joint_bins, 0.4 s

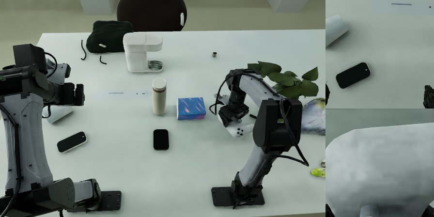R joints -1 106 82 -77 5 -27, 293 -298 83, -20 -9 -98, 44 -90 -1, 62. L joints 12 76 99 -84 5 9, 273 327 307, 48 1 -88, 2 -100 0, 94. Camera -118 35 826, 55 -3 -83, -4 -100 2

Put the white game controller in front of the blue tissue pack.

135 113 116 135 119 175 59 128 128 128 128 128 128 255
